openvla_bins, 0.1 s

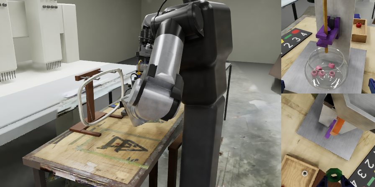R 19 -118 1377, -6 98 -16, -98 -10 -20, 16. L -12 44 1209, 4 -9 99, 100 1 -4, 95. Camera 497, 0 -95 -30

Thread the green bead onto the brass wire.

125 122 124 115 132 129 34 128 128 128 128 128 128 236
